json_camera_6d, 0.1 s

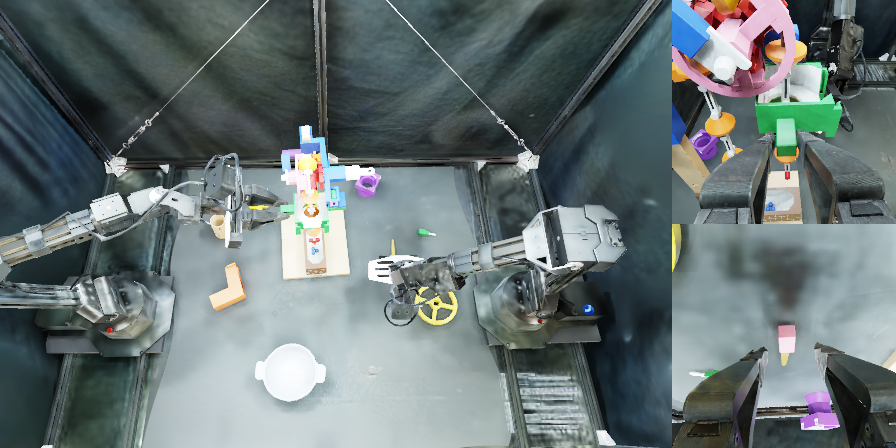R 148 99 1074, -2 -1 100, -100 -1 -2, 35. L -99 -26 807, 96 4 29, 8 90 -42, 15. Camera 1043, 2 -43 -90
{"right": {"position": [0.148, 0.099, 1.074], "rotation": [-0.009, 1.000, 0.005, -1.000, -0.009, -0.023], "gripper": 0.035}, "left": {"position": [-0.099, -0.026, 0.807], "rotation": [0.277, -0.426, -0.861, 0.085, 0.904, -0.420], "gripper": 0.015}}

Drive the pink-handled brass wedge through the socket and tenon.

{"right": {"position": [0.150, 0.100, 1.085], "rotation": [0.002, 1.000, 0.009, -1.000, 0.003, -0.012], "gripper": 0.034}, "left": {"position": [-0.099, -0.026, 0.807], "rotation": [0.279, -0.424, -0.861, 0.085, 0.904, -0.418], "gripper": 0.000}}
